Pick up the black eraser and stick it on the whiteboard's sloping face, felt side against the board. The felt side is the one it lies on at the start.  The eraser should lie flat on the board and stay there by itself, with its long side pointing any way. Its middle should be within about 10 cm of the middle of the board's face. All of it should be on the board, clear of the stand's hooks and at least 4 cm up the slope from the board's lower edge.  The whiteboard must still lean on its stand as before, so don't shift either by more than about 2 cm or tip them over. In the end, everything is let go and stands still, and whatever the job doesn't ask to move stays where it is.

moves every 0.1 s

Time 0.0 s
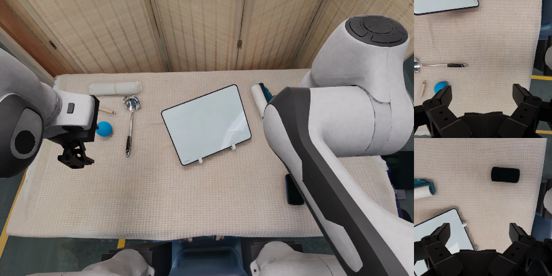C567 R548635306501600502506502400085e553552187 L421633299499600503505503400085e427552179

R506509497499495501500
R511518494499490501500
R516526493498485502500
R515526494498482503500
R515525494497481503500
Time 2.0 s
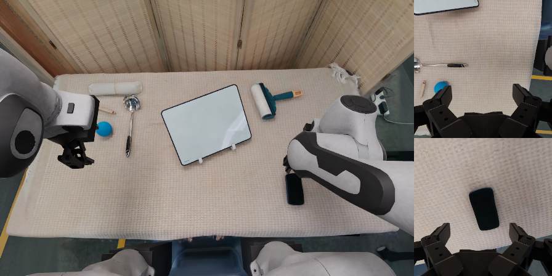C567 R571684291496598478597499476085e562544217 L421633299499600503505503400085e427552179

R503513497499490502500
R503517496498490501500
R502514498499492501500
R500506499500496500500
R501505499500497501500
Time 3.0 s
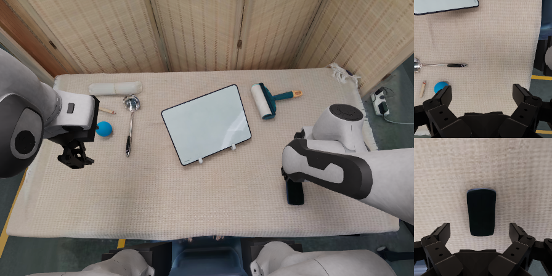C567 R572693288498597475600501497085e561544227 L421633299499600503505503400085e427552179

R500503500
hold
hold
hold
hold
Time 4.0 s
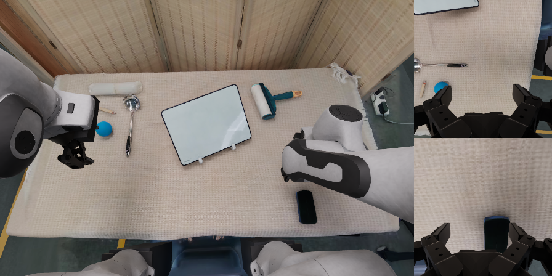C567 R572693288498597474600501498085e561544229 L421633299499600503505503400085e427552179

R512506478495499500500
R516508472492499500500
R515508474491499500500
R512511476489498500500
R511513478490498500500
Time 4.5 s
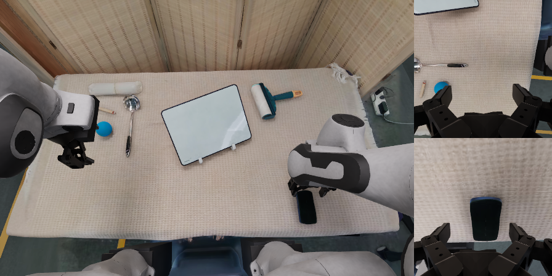C567 R578698275499591459600501500085e560545234 L421633299499600503505503400085e427552179

R507508486494499500500
R503508492497499500500
R501510492498499500500
R502513490
R501511493498500501500
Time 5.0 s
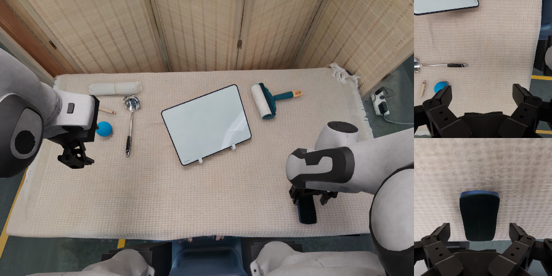C567 R580704270500589454600500501085e558547244 L421633299499600503505503400085e427552179

R500504497
R500504497
R500505497
R499507496
R499507496
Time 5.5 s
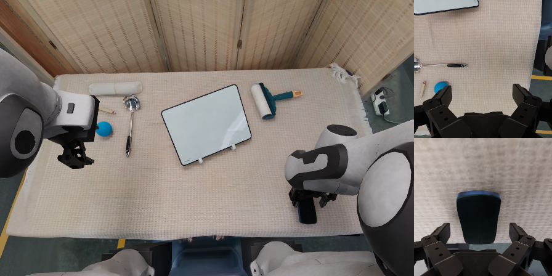C567 R581706268499588453600501500085e557548248 L421633299499600503505503400085e427552179

R499507497
R499505497
R500503498500500500460
R500500499500500500460
R500500499500500500460
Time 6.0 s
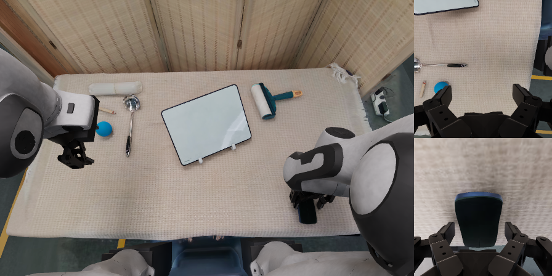C567 R581708267499588453600501500068e557548250 L421633299499600503505503400085e427552179

R499500499500500500460
R499500499500500500460
R500500500501500500460
R500500500501499500460
R500500500500499500460
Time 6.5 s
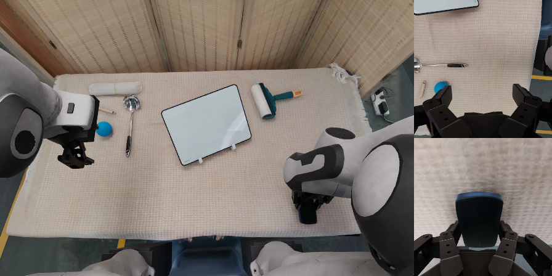C567 R580708267500588453600501501053e557548249 L421633299499600503505503400085e427552179

hold
hold
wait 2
R499486501
R497472502
R490457508501500500490
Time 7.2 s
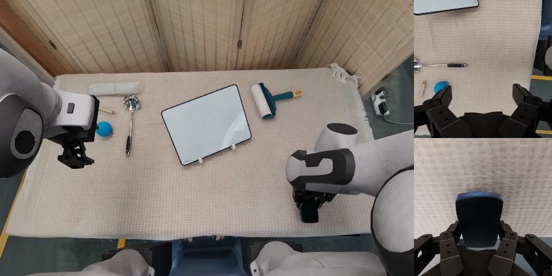C567 R580701269500588453600501501053e559546240 L421633299499600503505503400085e427552179

R484455511502500501490
R479463514503499501490
R478471516505498501490
R477477517506497502490
R476479516506498502490
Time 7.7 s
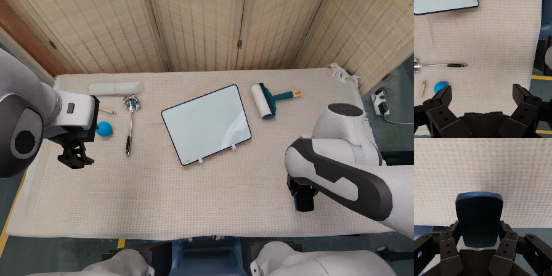C567 R569684277499592461600503504053e563545216 L421633299499600503505503400085e427552179

R475481517505498502490
R474483518505498502490
R473485519505498502490
R474486519506498502490
R473487519506498502490
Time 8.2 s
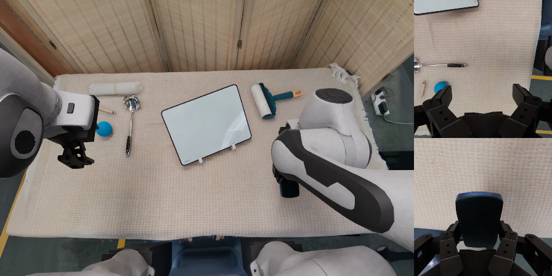C567 R556677287497595470599506509053e565546210 L421633299499600503505503400085e427552179

R473488520506498502490
R472490520505498502490
R472491521505498503490
R472493521506498503490
R473494522506498502490
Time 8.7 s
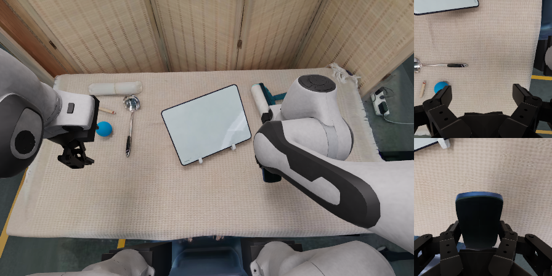C567 R543672298494598480599509513053e565545212 L421633299499600503505503400085e427552179

R472494521506497502490
R472494522505497502490
R472496522505498502490
R472497522505498502490
R471498522506498502490
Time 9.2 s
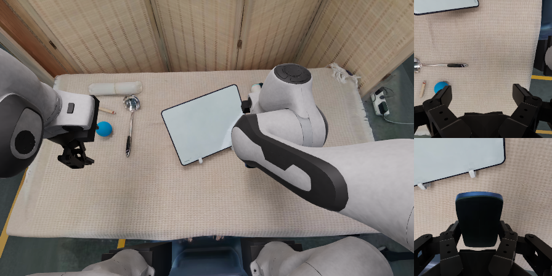C567 R528669309491599490598511519053e561544219 L421633299499600503505503400085e427552179

R472498522506498502490
R473499522506498502490
R472500522505498502490
R472501522505498502490
R472502522506498502490
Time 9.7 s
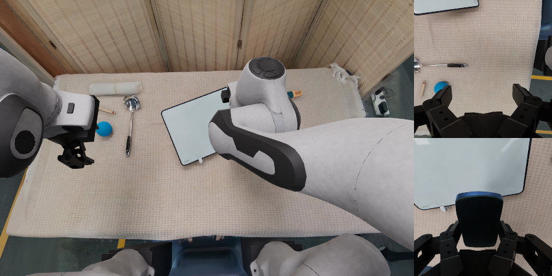C567 R514669320488599500597512523053e555544228 L421633299499600503505503400085e427552179

R473503523506498502490
R474504522506497503490
R484503514503498502490
R487504512503499501490
R487503512503499501490
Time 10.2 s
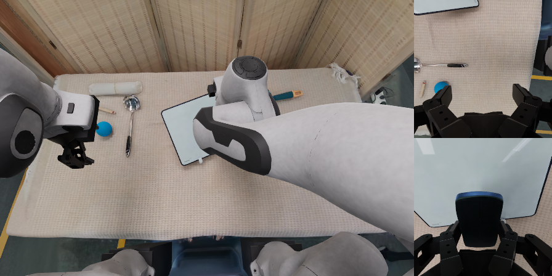C567 R504671328485599507595512527053e549544235 L421633299499600503505503400085e427552179

R483504514504499502490
R489504509
R494502507
R494502506501499500490
R493504507
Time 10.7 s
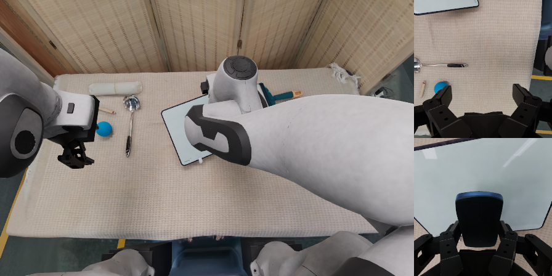C567 R499673333484598510595512529053e544545239 L421633299499600503505503400085e427552179

R493504506
R495502505
R495502505
R494503505
R495502504
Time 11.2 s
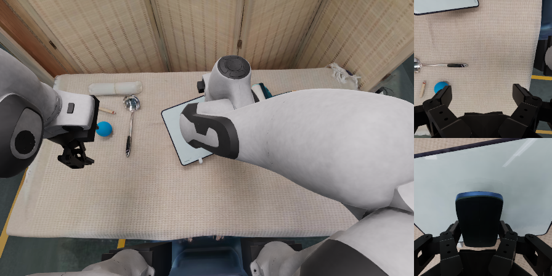C567 R497675335484598510595512529053e541546242 L421633299499600503505503400085e427552179

R497500502
hold
hold
hold
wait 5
R499505504501500501490
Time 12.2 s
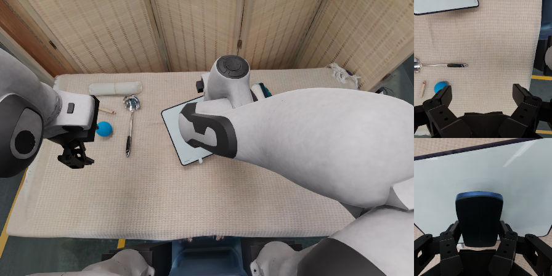C567 R496675336484598510595513529053e540547243 L421633299499600503505503400085e427552179

R497510507
R496513508
R496509506
R496504505
R498504505
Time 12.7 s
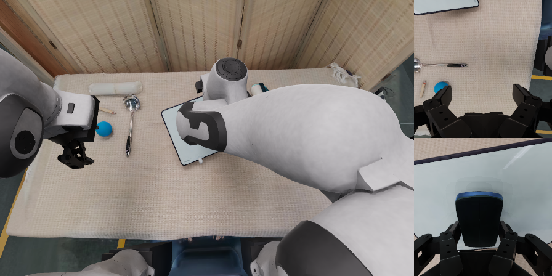C567 R495679338483598511595513529053e537548246 L421633299499600503505503400085e427552179

R498507506
R498508506501499500490
R498506504
R498505503
R499503502
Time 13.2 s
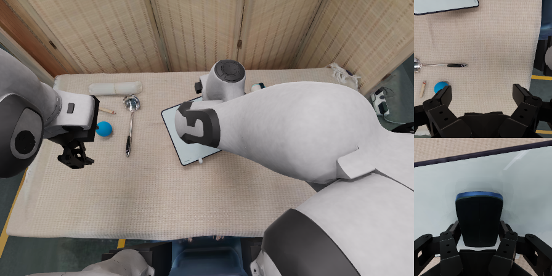C567 R494682340483598512594513530053e535549249 L421633299499600503505503400085e427552179

R499501502
hold
hold
hold
R500500501499500500532
R500500501499500500532
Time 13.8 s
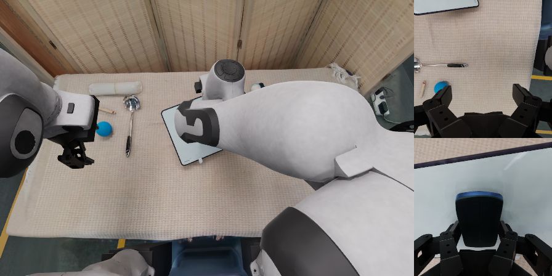C567 R494682340483598511594513530056e535549249 L421633299499600503505503400085e427552179

R500500500500500500532
R500500499500500500525
R503490493500500500516
R506479489500500500507
R508466485
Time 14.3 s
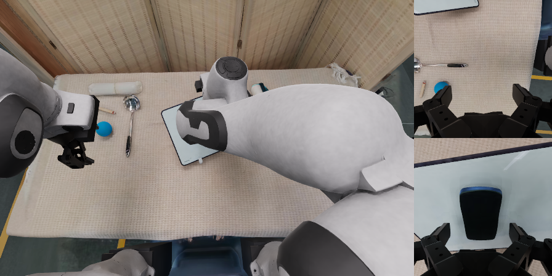C567 R495676338482598512594513530085e539548245 L421633299499600503505503400085e427552179

R508463486
R505466491
R503471495
R502486497
R501496499
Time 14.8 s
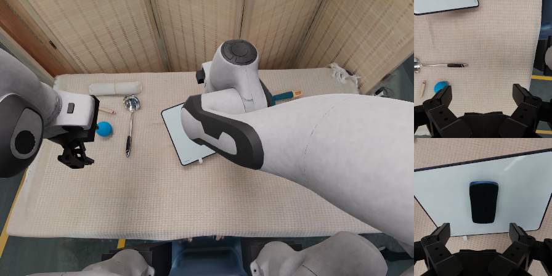C567 R497663334482598511594514530085e548544235 L421633299499600503505503400085e427552179

R501502499
hold
hold
hold
hold
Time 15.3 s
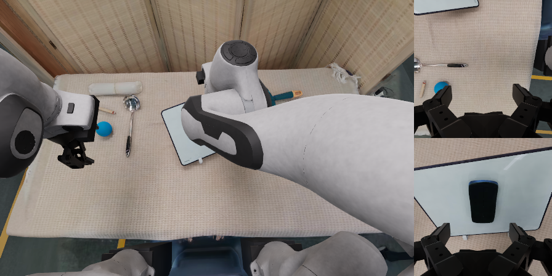C567 R497663334483598511594513530085e548544235 L421633299499600503505503400085e427552179

hold
hold
hold
hold
hold
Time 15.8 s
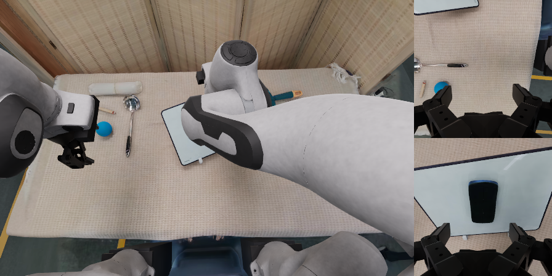C567 R497663334483598511594513530085e548544235 L421633299499600503505503400085e427552179

hold
hold
hold
hold
hold
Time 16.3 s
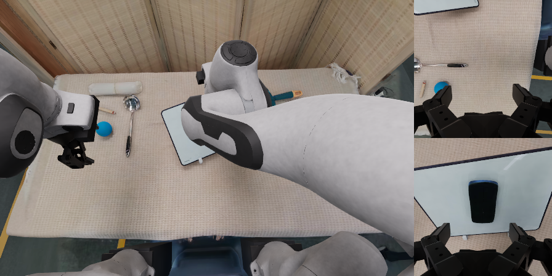C567 R497663334483598511594513530085e548544235 L421633299499600503505503400085e427552179

done
